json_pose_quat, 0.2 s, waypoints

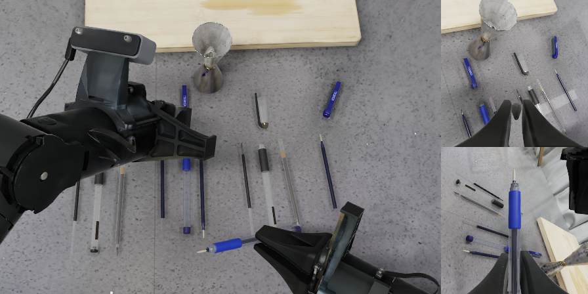R 242 -81 107, 51 81 -29, 67 -17 72, 9. L 366 15 153, 43 -52 -74, -36 -85 40, 7. Camera 154 5 718, 30 -6 -95, -2 -100 6
{"right": {"position": [0.242, -0.081, 0.107], "rotation": [0.048, -0.479, -0.643, -0.596], "gripper": 0.009}, "left": {"position": [0.366, 0.015, 0.153], "rotation": [0.249, 0.923, -0.122, 0.265], "gripper": 0.007}}

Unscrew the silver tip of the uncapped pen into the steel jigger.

{"right": {"rotation": [0.048, -0.478, -0.643, -0.596], "gripper": 0.000}, "left": {"position": [0.408, 0.010, 0.179], "rotation": [0.167, 0.891, -0.208, 0.368], "gripper": 0.000}}
